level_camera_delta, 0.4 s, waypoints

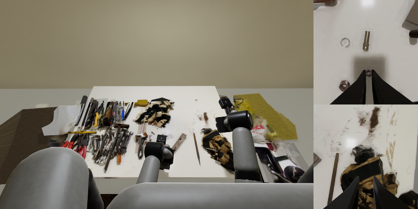R 296 597 444, -7 84 53, 99 0 13, 19. L 8 720 315, 3 97 26, 99 1 -16, 8. Base. Camera 738, 0 71 70, 100 0 0

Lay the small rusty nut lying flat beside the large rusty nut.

R500500500500500500501 L499504490499500500492 B500500500
